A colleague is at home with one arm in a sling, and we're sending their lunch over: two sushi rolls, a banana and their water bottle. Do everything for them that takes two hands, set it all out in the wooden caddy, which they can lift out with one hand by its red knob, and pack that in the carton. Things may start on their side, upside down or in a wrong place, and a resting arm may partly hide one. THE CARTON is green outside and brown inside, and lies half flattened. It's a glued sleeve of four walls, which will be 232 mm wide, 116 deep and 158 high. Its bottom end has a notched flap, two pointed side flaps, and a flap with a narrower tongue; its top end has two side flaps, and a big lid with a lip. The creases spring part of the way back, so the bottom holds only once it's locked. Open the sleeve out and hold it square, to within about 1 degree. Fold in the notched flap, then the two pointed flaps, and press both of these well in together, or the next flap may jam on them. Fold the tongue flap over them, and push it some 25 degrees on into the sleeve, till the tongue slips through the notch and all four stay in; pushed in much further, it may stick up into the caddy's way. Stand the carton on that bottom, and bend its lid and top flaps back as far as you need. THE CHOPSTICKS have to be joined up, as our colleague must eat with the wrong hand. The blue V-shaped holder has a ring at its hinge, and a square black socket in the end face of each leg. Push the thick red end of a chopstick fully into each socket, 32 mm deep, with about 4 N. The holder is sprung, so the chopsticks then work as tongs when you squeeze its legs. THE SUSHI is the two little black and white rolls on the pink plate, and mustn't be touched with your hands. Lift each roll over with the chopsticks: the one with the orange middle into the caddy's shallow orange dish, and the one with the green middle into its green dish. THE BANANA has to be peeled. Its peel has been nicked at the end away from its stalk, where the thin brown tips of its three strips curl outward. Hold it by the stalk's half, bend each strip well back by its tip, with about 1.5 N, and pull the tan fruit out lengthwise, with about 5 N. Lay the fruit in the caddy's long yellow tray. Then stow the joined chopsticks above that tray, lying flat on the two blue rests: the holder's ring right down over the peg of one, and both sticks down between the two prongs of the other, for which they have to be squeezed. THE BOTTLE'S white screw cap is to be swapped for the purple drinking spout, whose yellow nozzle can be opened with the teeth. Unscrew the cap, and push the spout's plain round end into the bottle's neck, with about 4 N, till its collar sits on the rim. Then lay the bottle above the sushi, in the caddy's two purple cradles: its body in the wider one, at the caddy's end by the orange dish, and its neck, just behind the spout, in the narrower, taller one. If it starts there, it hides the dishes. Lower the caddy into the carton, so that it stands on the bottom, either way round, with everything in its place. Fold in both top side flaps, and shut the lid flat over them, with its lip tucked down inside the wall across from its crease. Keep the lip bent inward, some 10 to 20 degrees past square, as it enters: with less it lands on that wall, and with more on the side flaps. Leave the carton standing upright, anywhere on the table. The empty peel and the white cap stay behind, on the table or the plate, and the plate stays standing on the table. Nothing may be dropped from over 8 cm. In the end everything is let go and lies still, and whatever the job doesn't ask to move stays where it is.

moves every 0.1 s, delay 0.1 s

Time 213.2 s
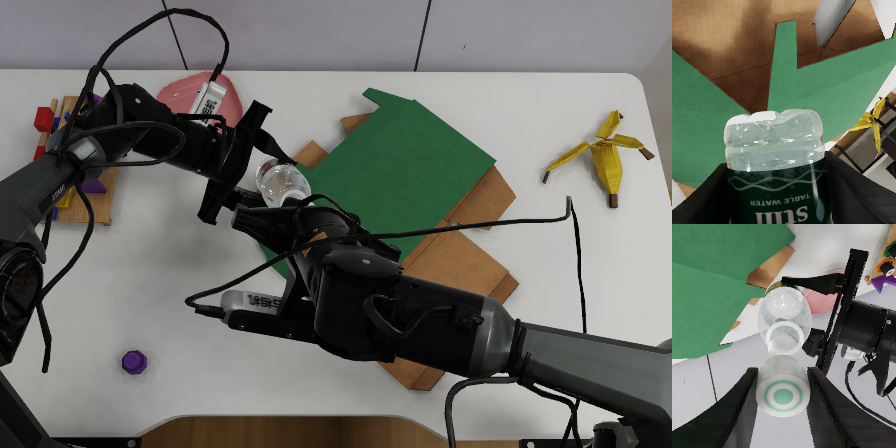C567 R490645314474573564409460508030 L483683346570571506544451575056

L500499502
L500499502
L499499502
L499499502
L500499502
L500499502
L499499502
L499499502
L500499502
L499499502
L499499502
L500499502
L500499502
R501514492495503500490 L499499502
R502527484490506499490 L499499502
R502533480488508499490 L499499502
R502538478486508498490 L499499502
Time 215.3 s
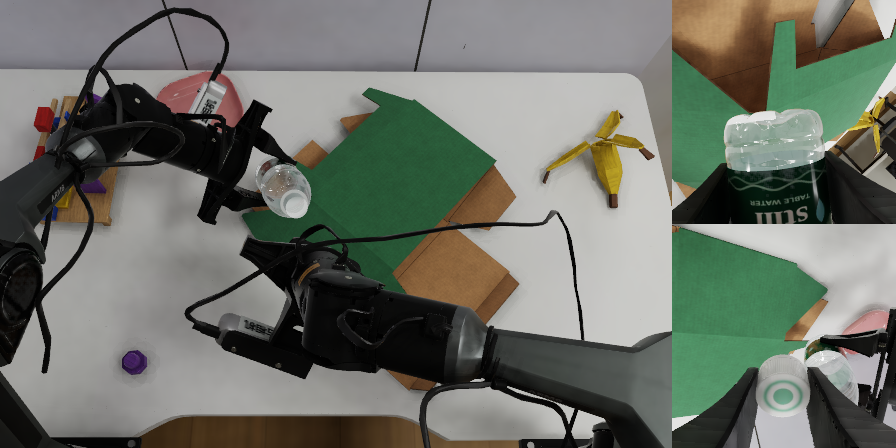C567 R491660305482585550411464529030 L483682346570571506544450575056

R502540477486508498490
R501541476486508498490
R501541476485508499490
R500538477486508499490
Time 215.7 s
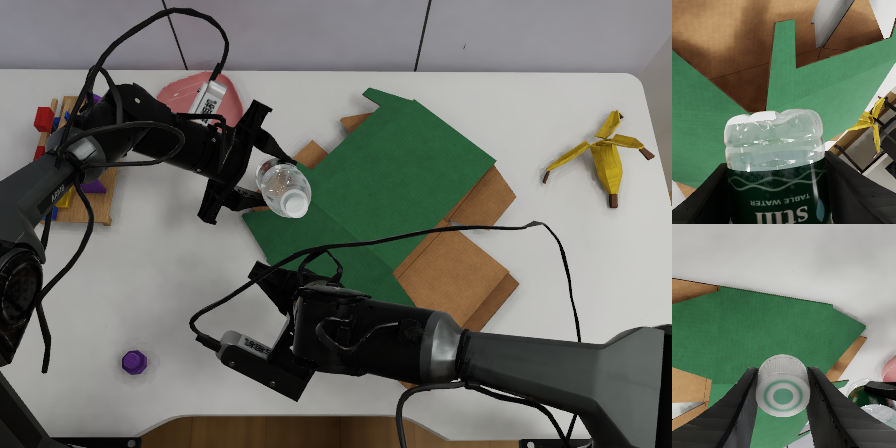C567 R493674298489593536414473544030 L483682346570571506544450575056

R500539477486508499490
R501540477485509499490
R501539478486508499490
R501539478485509499490
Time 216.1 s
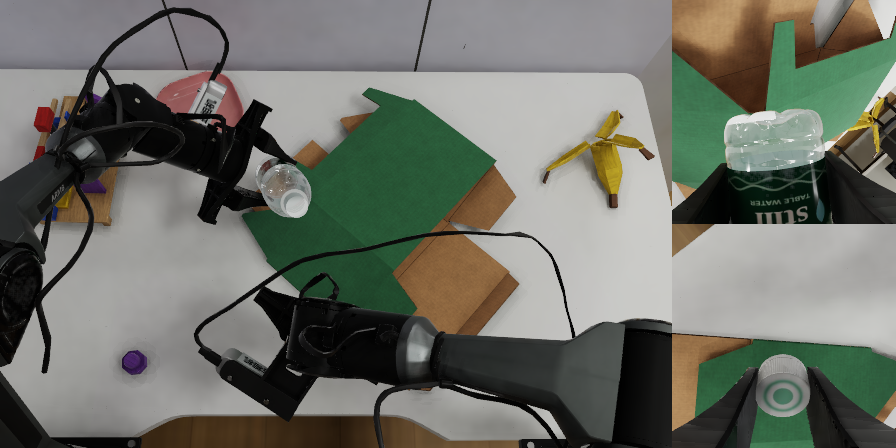C567 R493686291493597522419482555030 L483682346570571506544450575056

R501540478485509498490
R502538480486508498490
R501526486491505499490
R501523491494504500490
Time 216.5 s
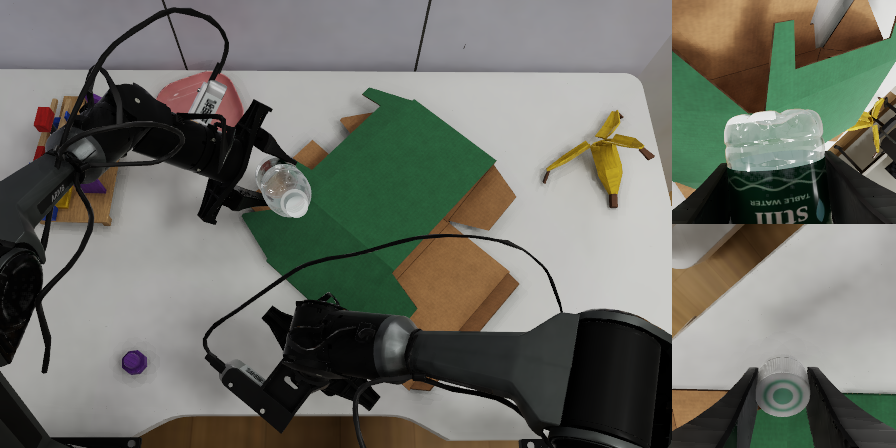C567 R494696286496599509424491564030 L483682346570571506544450575056

R500522494496502500490
R501524495496502499490
R501522496496502499490
R501518497497501499490
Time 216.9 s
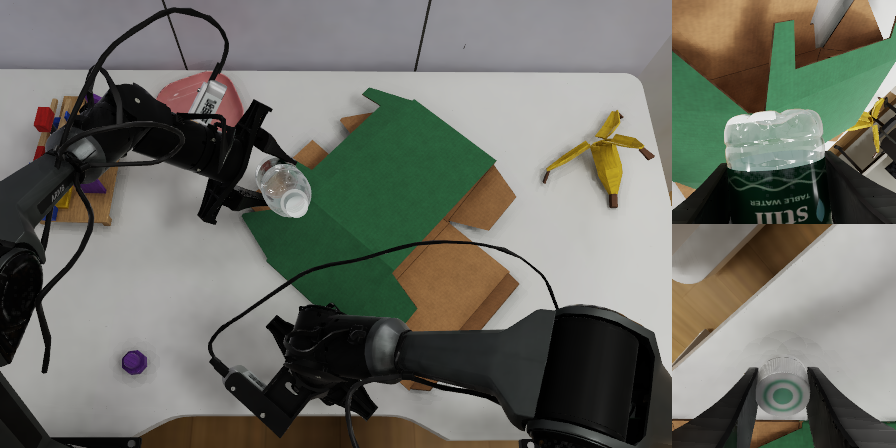C567 R494703283496600504426494567030 L483682346570571506544450575056

R501513498
R501511499
R501512499
R501513500
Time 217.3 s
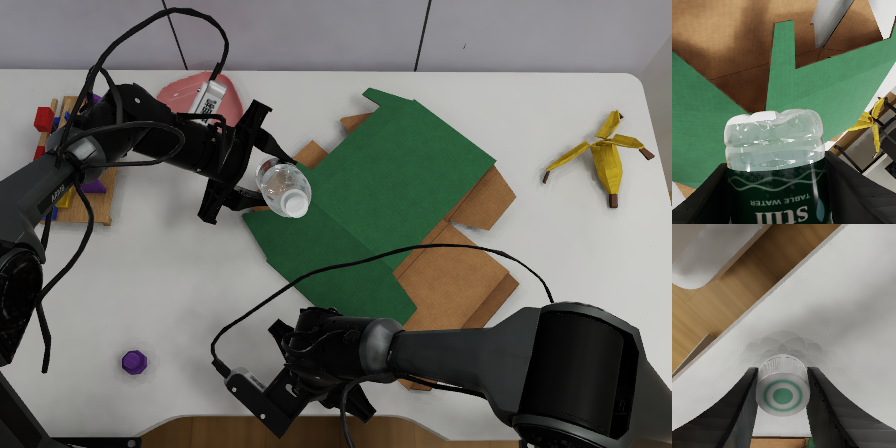C567 R494705283496600503427495568030 L483682346570571506544450575056

R501514500
R501513500
R502510500
R502507500
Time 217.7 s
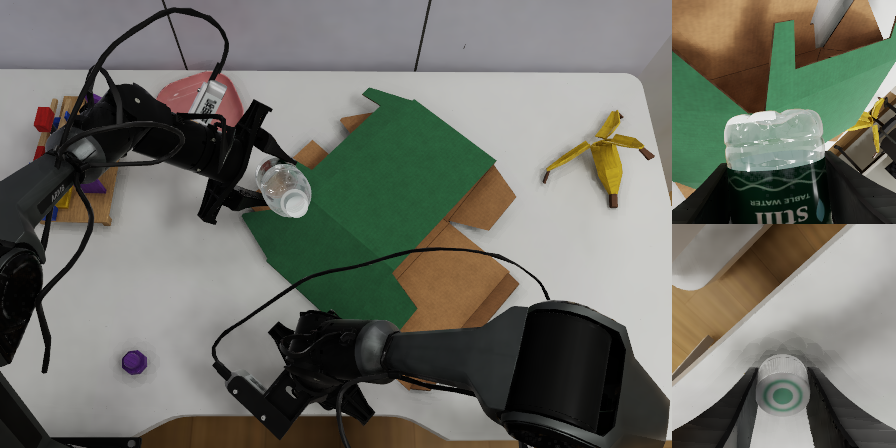C567 R494708283496600503427495568030 L483682346570571506544450575056

R502505501499500499516
R502505501499500499516
R502505500499500499512
R501504500
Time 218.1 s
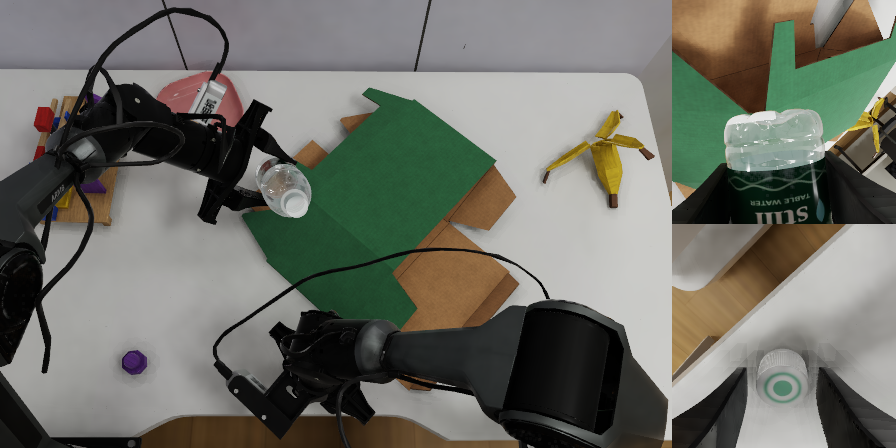C567 R494708283496600503427495568044 L483682346570571506544450575056

R501504500
R502504500
R501504500
R501504500
R501504500
R502504500
R502504500
R501504500
R501503500
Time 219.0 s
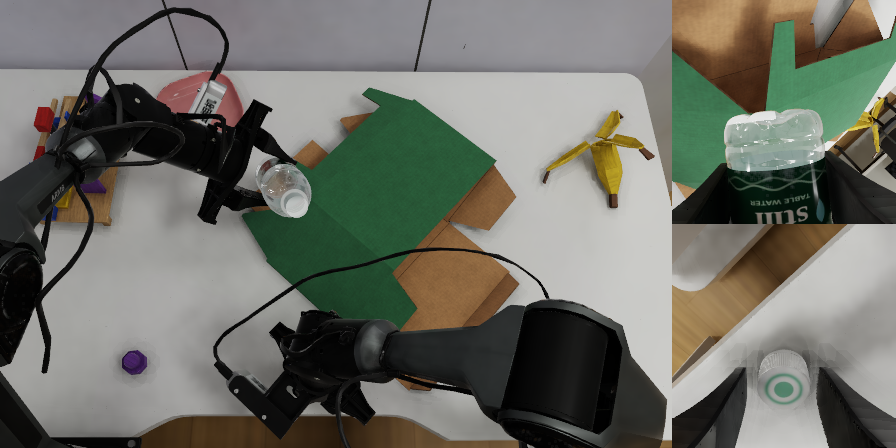C567 R494709283497600502427496568044 L483682346570571506544450575056

R501503500
R501503500
R501503500
R501502501
R501503500
R501503500
R501503500
R501503500
R501503500
R500502500
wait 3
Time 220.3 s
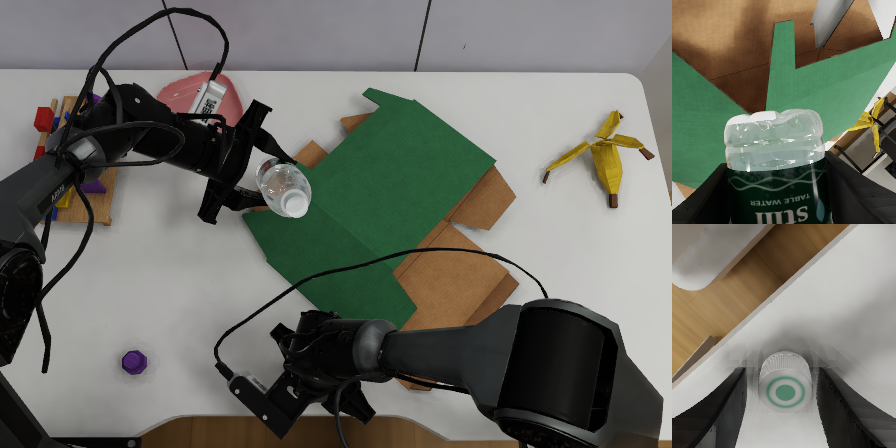C567 R494709283497600502427496568044 L483682346570571506544450575056

hold
R500486501
R500473501
R489468507503503505507
R478469512506506510507
R467479517509509515500
R461485520510510518500
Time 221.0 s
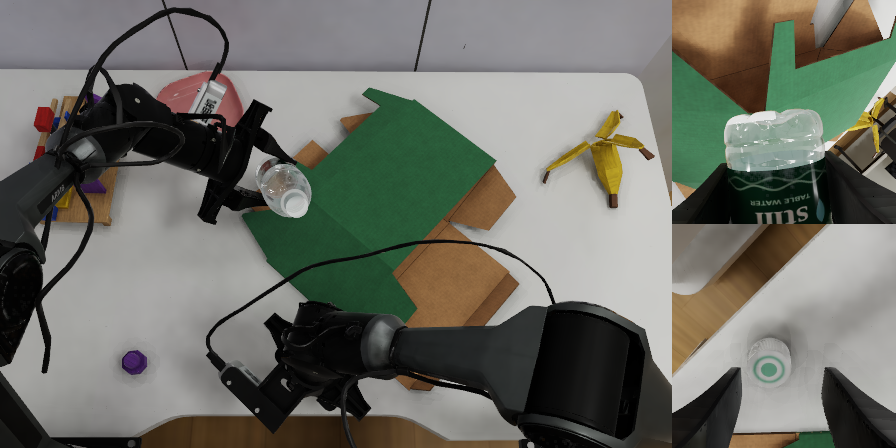C567 R490701285490599506431489572050 L483682346570571506544450575056

R469490515508507514500
R467489513507507516500
R463489513507507518500
R456487514506509522500
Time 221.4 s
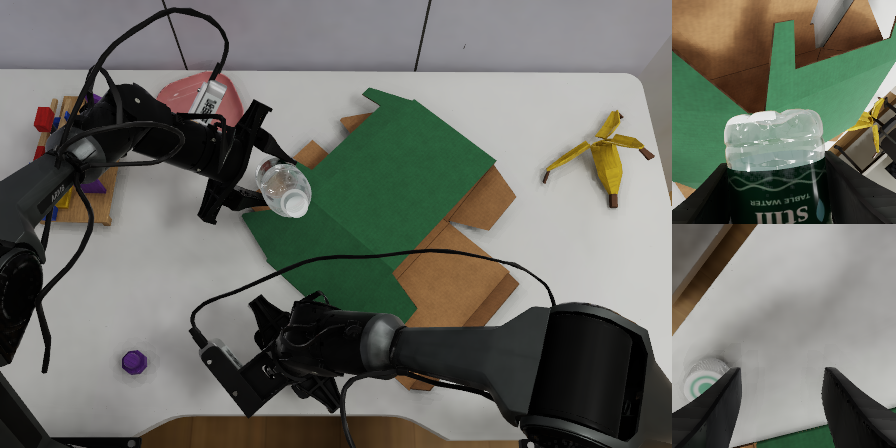C567 R481699290474595516442472576050 L483682346570571506544450575056

R453485513505509523500
R454484511503509524500
R454483509502509525500
R458484507499508525500
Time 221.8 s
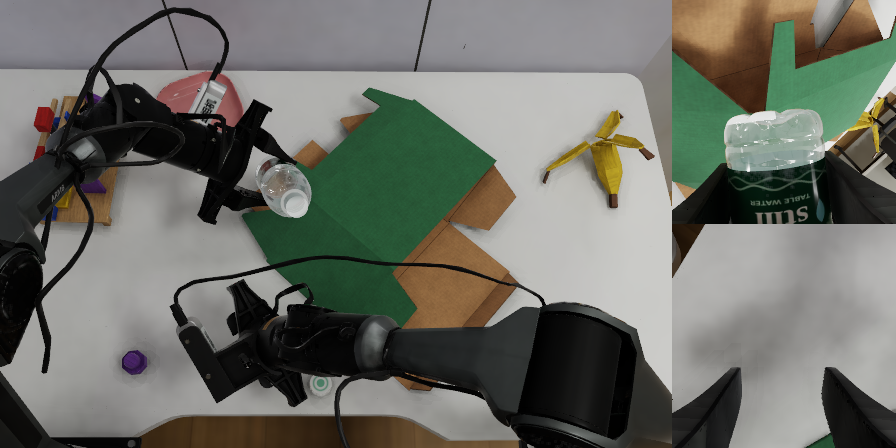C567 R469696295454586523460457581050 L483682346570571506544450575056

R461485506497508525500
R466489506495508523500
R471494507492509523500
R478501509489509521500
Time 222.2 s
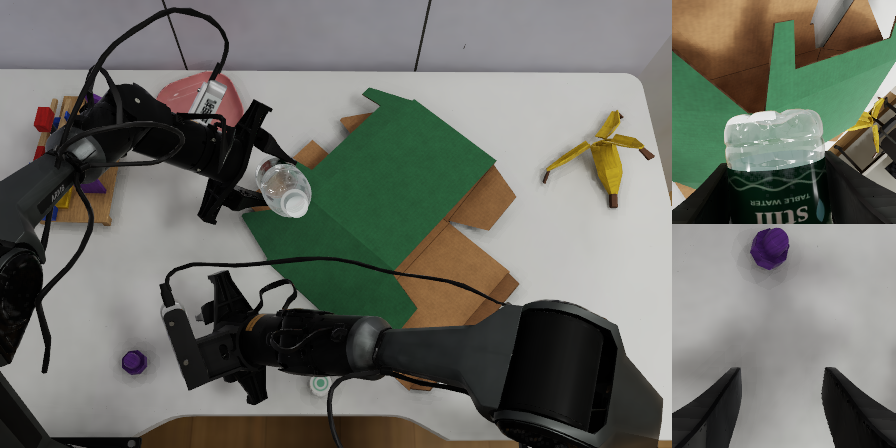C567 R459693296436573524479453586050 L483682346570571506544450575056

R481506510488508520500
R482510507485507520500
R481511504484504520500
R480509498483500520500
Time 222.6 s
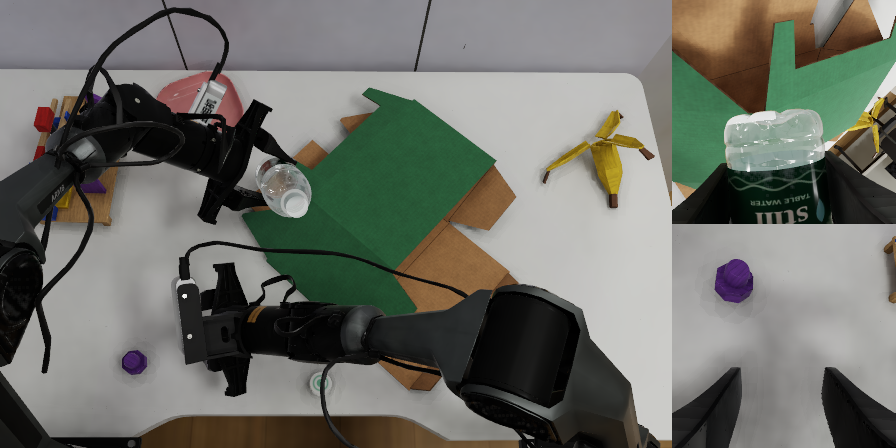C567 R455698300425563522495462592050 L483682346570571506544450575056

R480506492483497520500
R481502487484494518500
R482497486486493516500
R485495487488494513500
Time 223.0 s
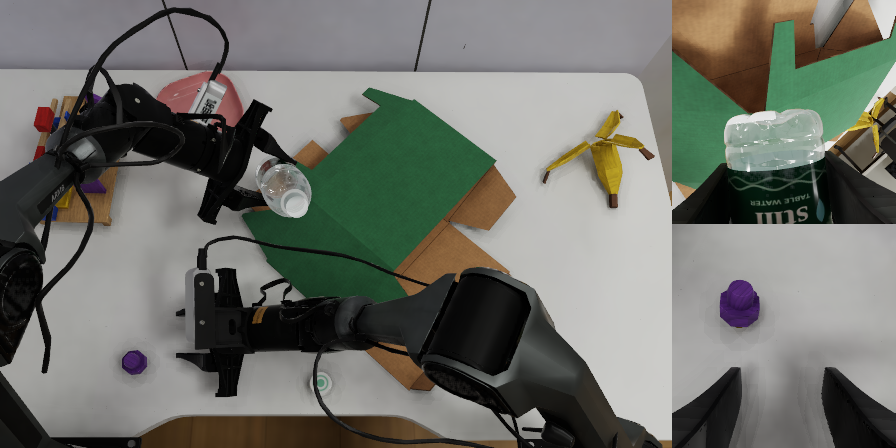C567 R450704298414550509499482598050 L483682346570571506544450575056

R489493491492496509500
R492494492493496507500
R493494492494496506500
R493495490493495506500
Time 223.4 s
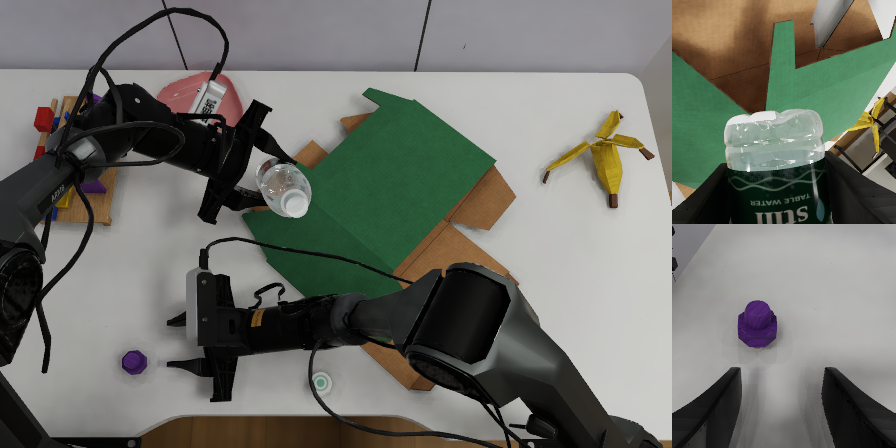C567 R448705296410544502498490599050 L483682346570571506544450575056

R494495489493495507500
R494495490493495507500
R495495492495496506500
R496494495497497504500
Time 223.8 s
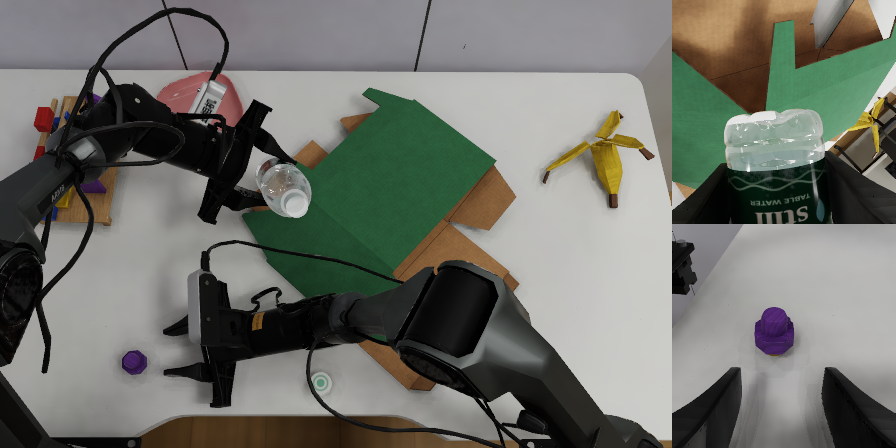C567 R447706293408539495494499600050 L483682346570571506544450575056

R496493497499498503500
R497493499
R497494499
R497494499
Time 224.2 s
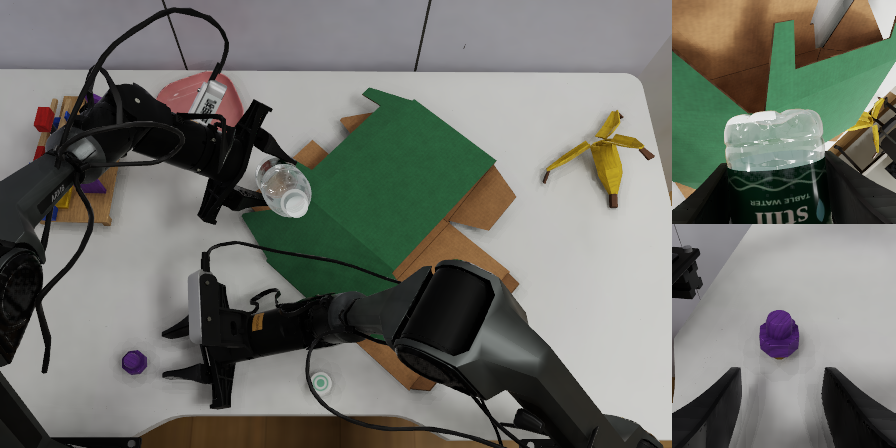C567 R447706293408538494493500600050 L483682346570571506544450575056

R497494499
R497494499
R497494499
R497494499
R498495499
R499497499
R499498499
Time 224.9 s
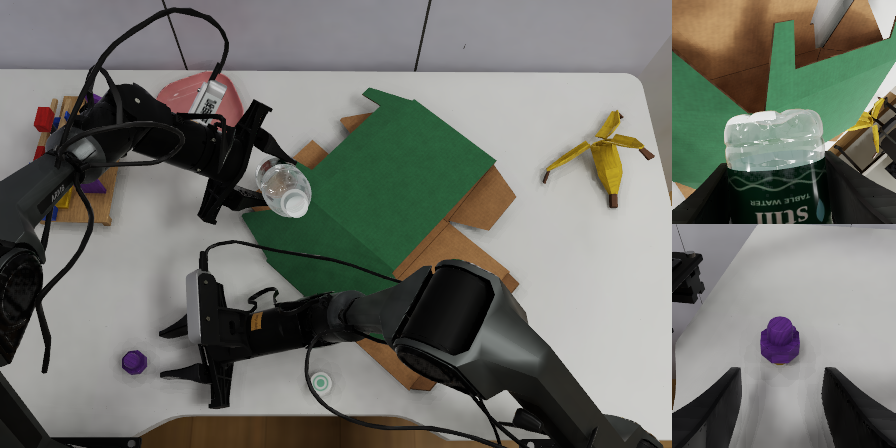C567 R446705293407537493492500600050 L483682346570571506544450575056

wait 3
R489502498
R481505497
R483506497
R484509495
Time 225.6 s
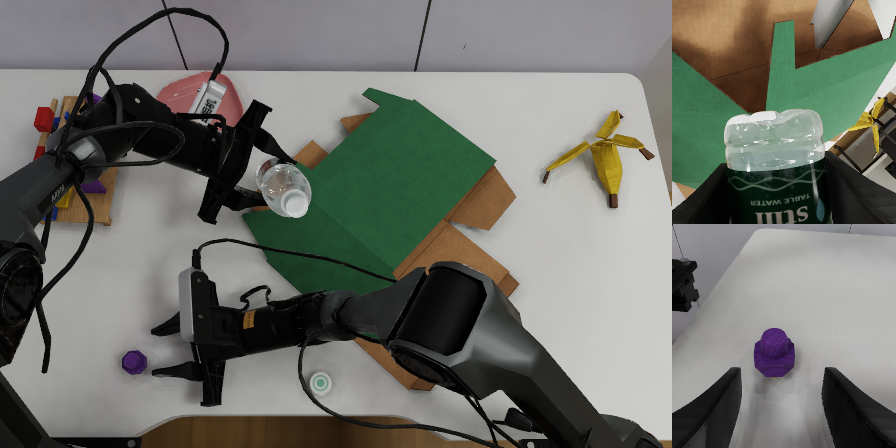C567 R442705293407535493492499600050 L483682346570571506544450575056

R486509495
R486508497499500498500
R488507497
R491506498
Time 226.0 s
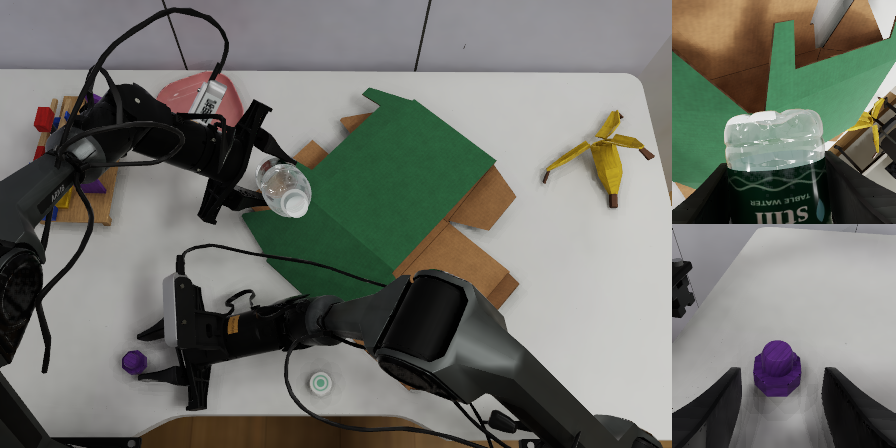C567 R438707292407535493492499600050 L483682346570571506544450575056

R493506496
R493507496
R492507496
R492506496
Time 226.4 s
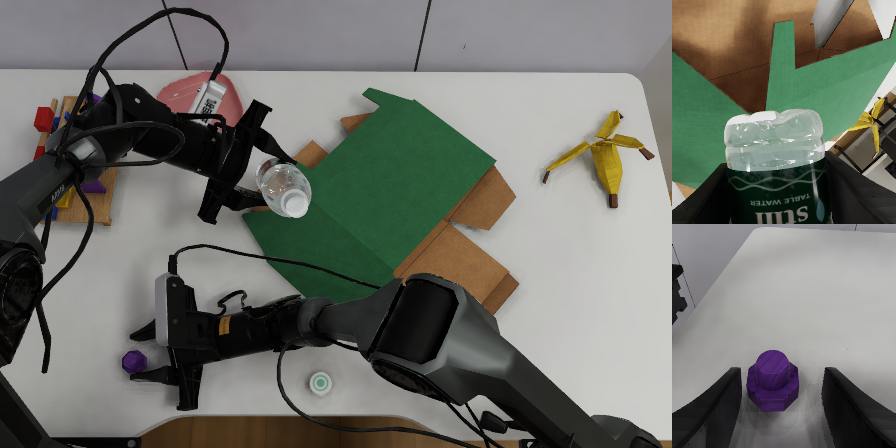C567 R435708292407536493492500600050 L483682346570571506544450575056

R495505496
R497504496
R499504497
R500504497500500499460
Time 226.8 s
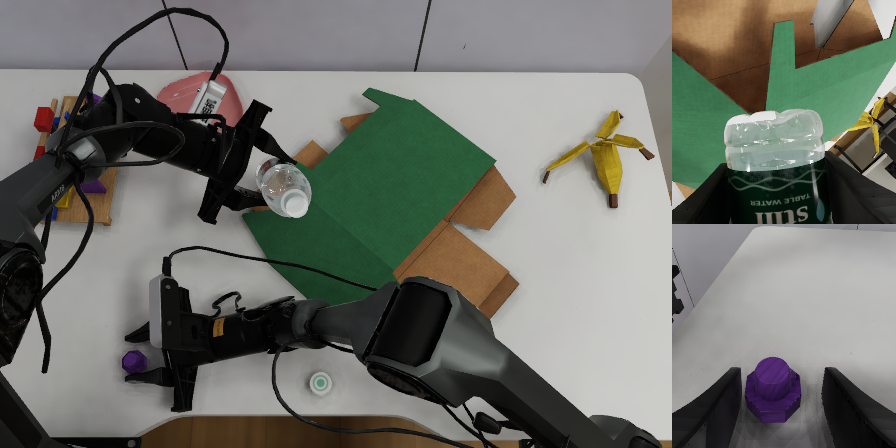C567 R434708292407536493492501600050 L483682346570571506544450575056

R500504497500500499460
R500503497500500499465
R500503497500500499472
R500503497501500499472
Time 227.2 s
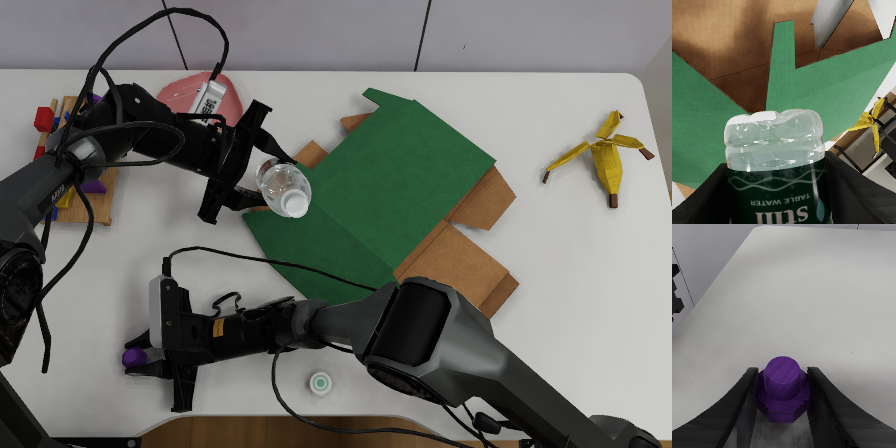C567 R434709292407536493492501600030 L483682346570571506544450575056

R500503497501500499472
R500503497
R500503497
R500503497
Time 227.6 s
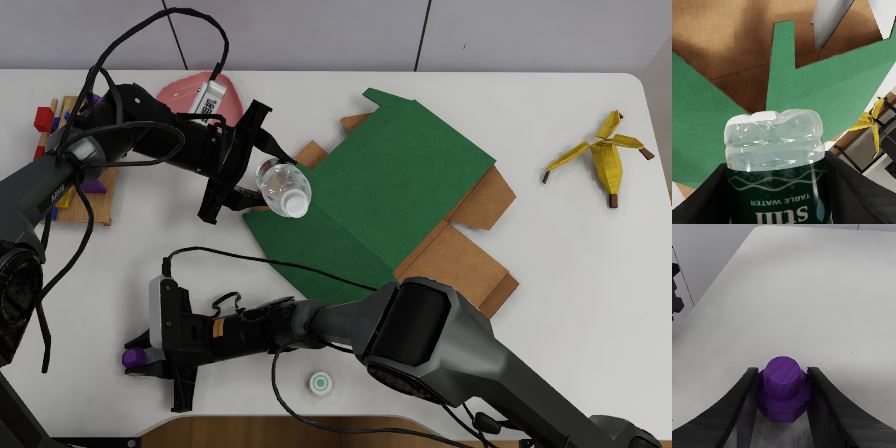C567 R434709292407536492492500600030 L483682346570571506544450575056

R500503498
R501503499
R501503500
R501503500
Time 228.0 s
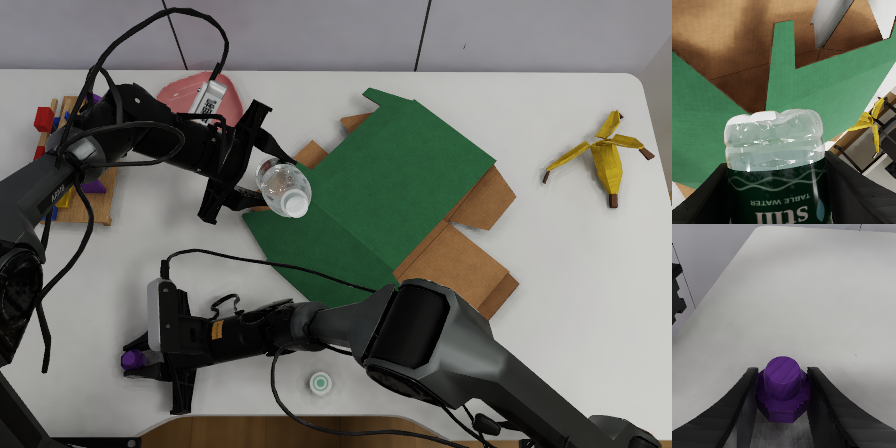C567 R433709291407536493492500600030 L483682346570571506544450575056

R501503500
R501503500
R501503500
R501502500
R501502500
R501502500
R501502500
R501502500
R501502500
R501502500
R501502500
R501502500
R501502500
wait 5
R501491500 L492509500505503505490
R501481500 L485519501510507511490
R507469500501499500490 L479525501514510515490
R511457500503498502490 L475526501515512517490
R517450502508497505490 L477521501514511516490
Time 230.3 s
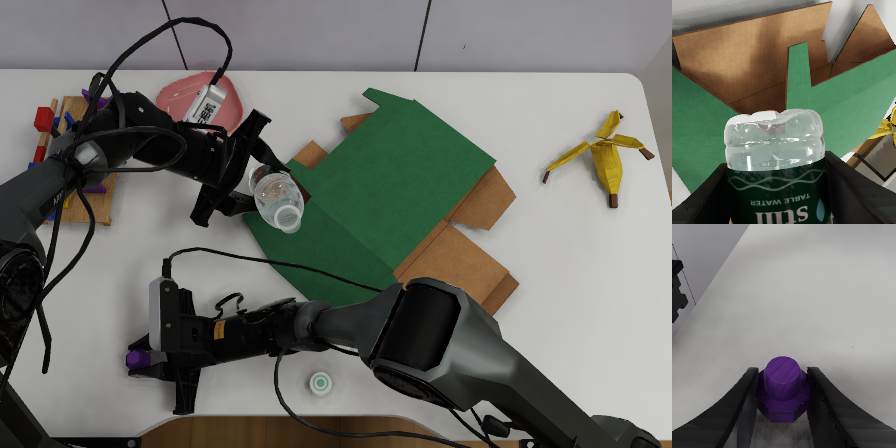C567 R436706291409540494493500600030 L479688346564577508553448567056

R523449505511497506490 L480516501512511514490
R526453507514497506490 L482513501511510512490
R518464507510498506490 L487508501508507509490
R517464508512497506490 L487508501508507509490
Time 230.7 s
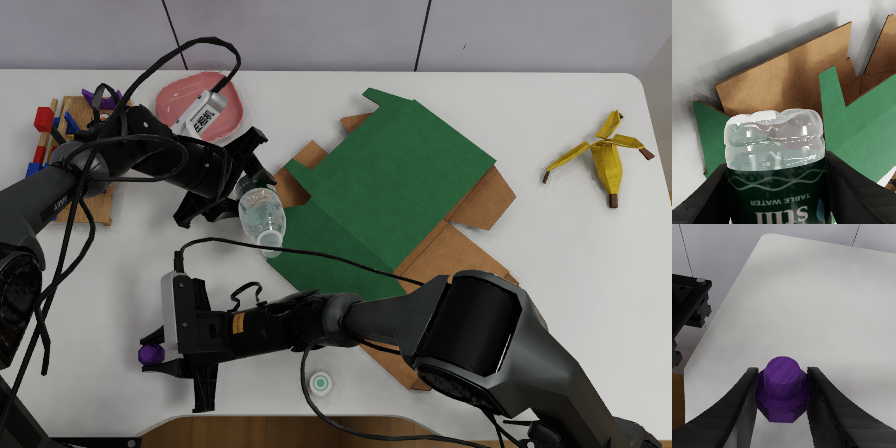C567 R445693291408540495490488599030 L473694346553584512568449553056

R520461508514496506490 L485508502509509510490
R523458508516496507490 L484509502510510511490
R524455510518496507490 L482509503511511512490
R525455511519496507490 L481509503512512512490
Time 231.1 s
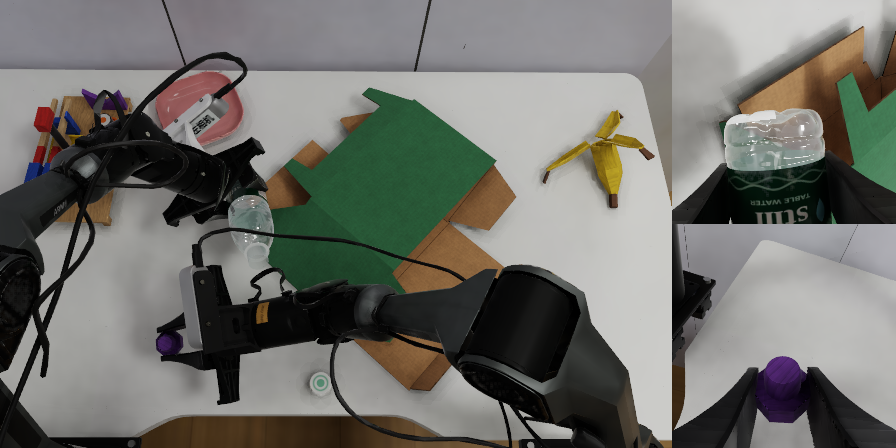C567 R453684293408538498487473595030 L469697346546588515577452542056

R521459510517496506490 L483507503510511511490
R521459511517495506490 L483506503511511511490
R522458511519495506490 L482505504511512512490
R518462510516496506490 L484504504510511511490
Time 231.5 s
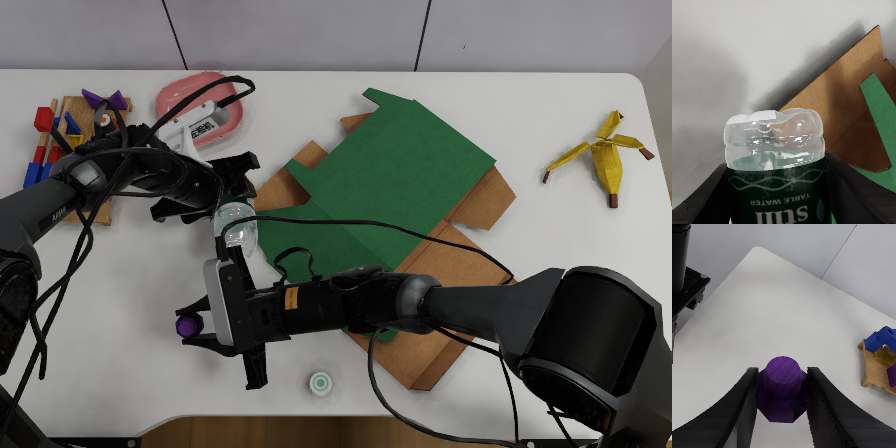C567 R459674296407536501485458589030 L465699347539590519585457529056

R518460510517496506490 L484503504511512511490
R519458512519496505490 L483502504511513512490
R516463510516496505490 L485501504510511510490
R515462511518496505490 L485500505510512511490
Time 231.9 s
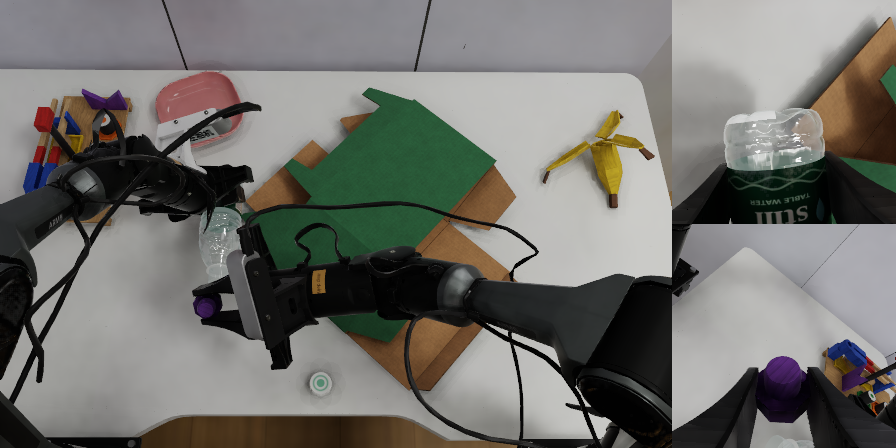C567 R467663300405532504483439578029 L460701347531592524593466511056

R516459511519495505490 L484500506511513512490
R513465509516496505490 L486499505510511510490
R513462511517496505490 L486498506510512511490
R513457513520495505490 L485497506511514512490
